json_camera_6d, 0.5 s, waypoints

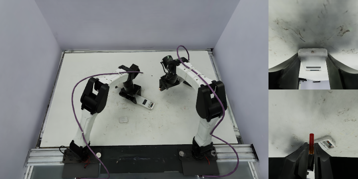R 171 -9 1008, 0 39 92, 37 86 -36, 9. L 15 57 1064, 14 58 80, 49 -75 45, 54. Camera 950, -2 -52 -85
{"right": {"position": [0.171, -0.009, 1.008], "rotation": [0.930, -0.341, 0.139, 0.368, 0.856, -0.363], "gripper": 0.009}, "left": {"position": [0.015, 0.057, 1.064], "rotation": [-0.861, -0.326, 0.390, 0.487, -0.748, 0.450], "gripper": 0.054}}

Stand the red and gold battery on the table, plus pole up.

{"right": {"position": [0.176, -0.021, 1.029], "rotation": [0.906, 0.040, 0.421, 0.204, 0.831, -0.518], "gripper": 0.002}, "left": {"position": [0.018, 0.056, 1.066], "rotation": [-0.867, -0.311, 0.389, 0.474, -0.756, 0.452], "gripper": 0.035}}
